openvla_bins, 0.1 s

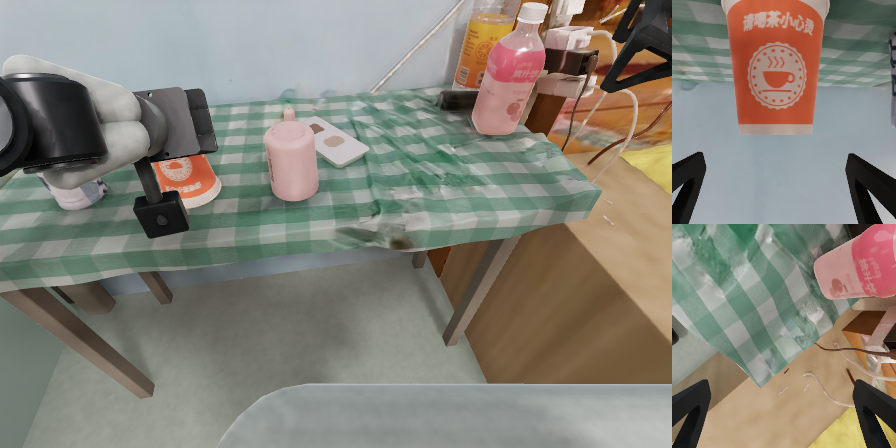R 332 -195 388, -14 33 93, 45 -82 36, 89. L -218 -111 406, -27 -21 94, -95 22 -23, 88. Base. Camera 345, 0 -69 -72

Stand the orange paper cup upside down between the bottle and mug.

128 128 128 128 128 128 253 128 120 115 129 127 127 255 128 128 128
